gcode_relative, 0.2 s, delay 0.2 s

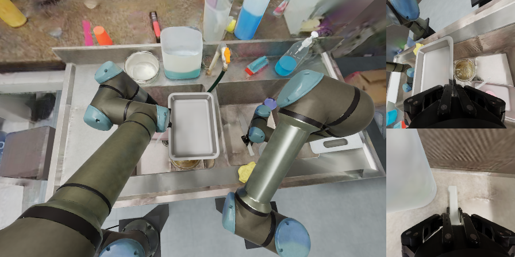R 401 -387 20, -34 -3 -94, -8 100 0, 25. L 439 101 400, -27 -50 -82, 3 85 -53, 4. Camera 188 57 1087, 31 -8 -95, -10 -99 5

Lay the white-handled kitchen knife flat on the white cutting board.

T1 G91 G1 X-2.0 Y0.1 Z17.0 A0.0 B0.0 C0.0 S0.0
T2 G91 G1 X0.0 Y0.0 Z0.0 A0.0 B0.0 C0.0 S0.0
